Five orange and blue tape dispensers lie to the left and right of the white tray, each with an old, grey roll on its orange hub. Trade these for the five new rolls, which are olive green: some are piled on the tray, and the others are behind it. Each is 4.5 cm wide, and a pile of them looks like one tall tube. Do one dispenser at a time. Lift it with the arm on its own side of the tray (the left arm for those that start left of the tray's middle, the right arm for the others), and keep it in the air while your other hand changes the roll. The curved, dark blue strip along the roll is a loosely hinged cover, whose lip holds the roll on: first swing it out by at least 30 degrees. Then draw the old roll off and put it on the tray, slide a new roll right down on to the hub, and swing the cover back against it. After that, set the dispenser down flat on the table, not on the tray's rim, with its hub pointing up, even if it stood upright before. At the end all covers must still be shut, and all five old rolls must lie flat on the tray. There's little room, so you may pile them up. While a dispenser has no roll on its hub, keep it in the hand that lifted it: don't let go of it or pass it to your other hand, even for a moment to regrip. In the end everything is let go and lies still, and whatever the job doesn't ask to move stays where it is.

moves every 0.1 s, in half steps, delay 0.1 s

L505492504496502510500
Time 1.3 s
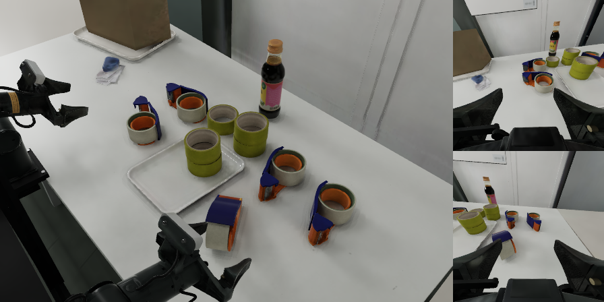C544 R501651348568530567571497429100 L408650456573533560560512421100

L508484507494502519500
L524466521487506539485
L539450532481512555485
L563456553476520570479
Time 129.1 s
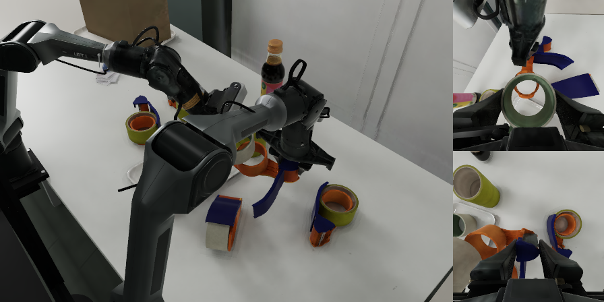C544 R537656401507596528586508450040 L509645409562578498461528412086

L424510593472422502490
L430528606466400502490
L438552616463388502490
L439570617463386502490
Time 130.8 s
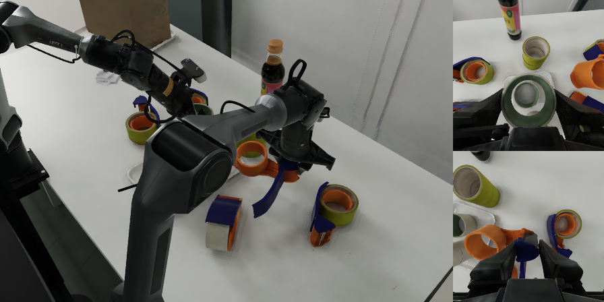C544 R537656401507596528586508450040 L485654439549582529553499415086

hold
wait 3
L502510501
L503520503
L502536504
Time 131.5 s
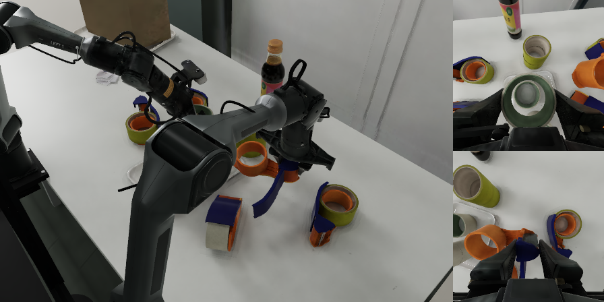C544 R537656401507596528586508450040 L485655440548583530553500415086

L505542504
L506540502501500498490
L507526501
L508518499
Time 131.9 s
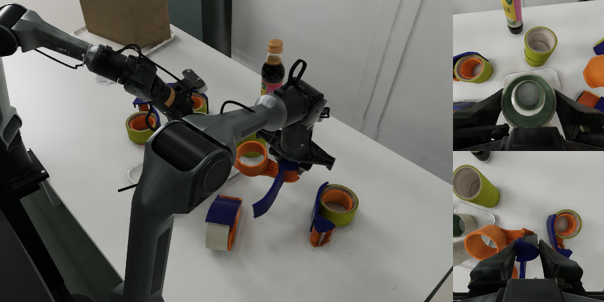C544 R537656401507596528586508450040 L485662441546583531553501415086

L507516498
L505518497
L504518495
L505516497
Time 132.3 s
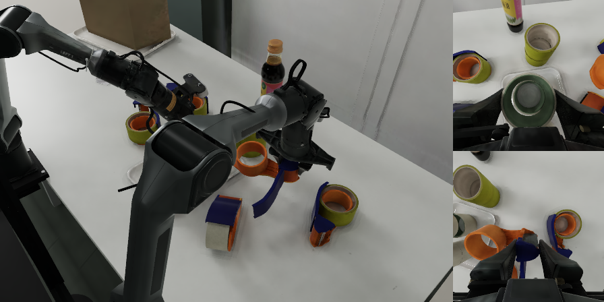C544 R537656401507596528586508450040 L485665441547583531553502416086

L505516497
L504516495
L503510497
L503504497
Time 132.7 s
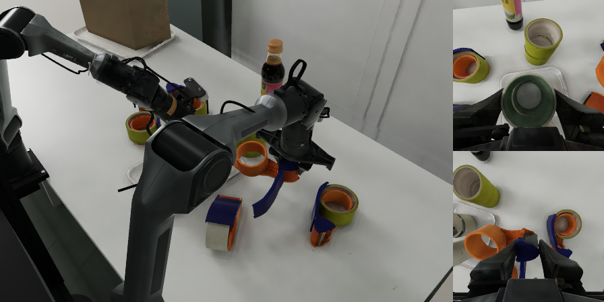C544 R537656401507596528586508450040 L485668441547583531554502416086

L504500495
L504500495
L504500495497500497515
L503500497498500499515
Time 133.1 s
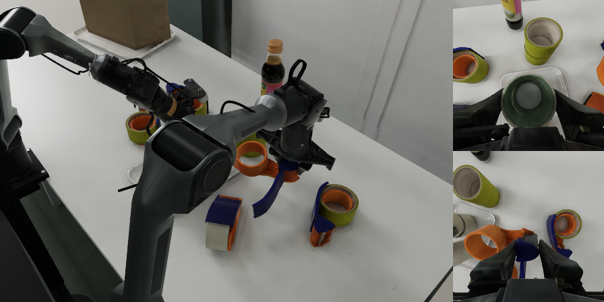C544 R537656401507596528586508450040 L485668441547583531553501415086

L501500498498500499513
hold
hold
hold
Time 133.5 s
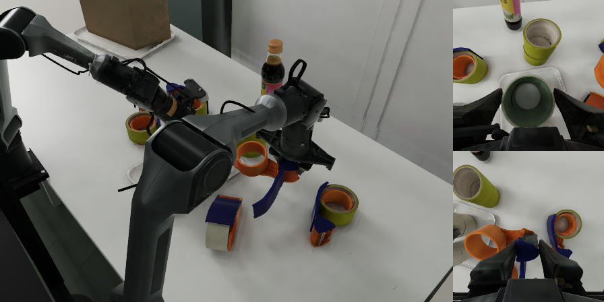C544 R537656401507596528586508450040 L486668441548582530553500415099

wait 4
L493490496
L488480492
L476456485
L468432479
L491428486502510501500
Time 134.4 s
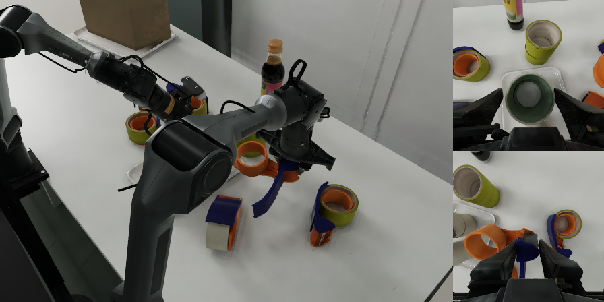C544 R537656401507596528586508450040 L484665441548582531555500416099

L515438495502518504500
L571462517502530504500
L609480537503540503500
L629504553506546500500
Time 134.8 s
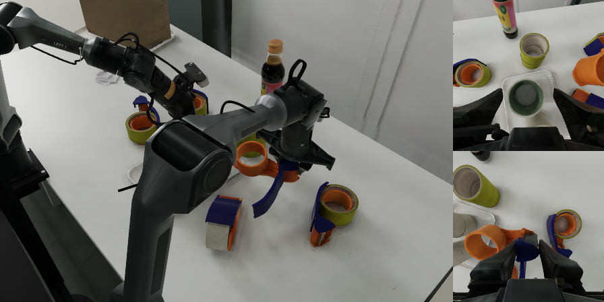C544 R537656401507596528586508450040 L489656441550583525546500411099

L630516556507548495500
L605512542505540494500
L580504530505532491500
L548494513504520493500
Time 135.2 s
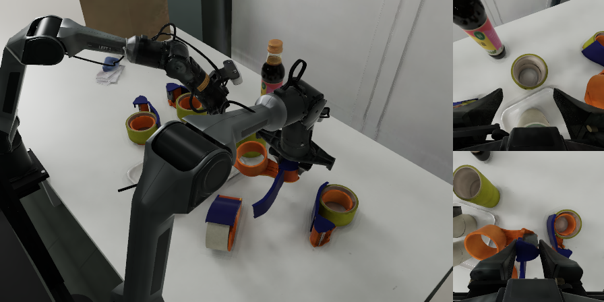C544 R537656401507596528586508450040 L507661450554583515525502403099

L526488501502512494500
L514486496501506496500
L511484496
L510486498
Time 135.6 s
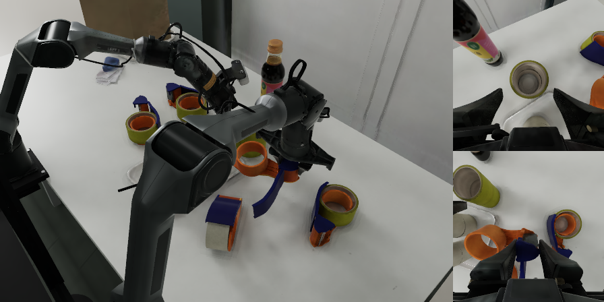C544 R537656401507596528586508450040 L511662451556582512519502402099

L507488498
L504492498
L504494498
L503496500
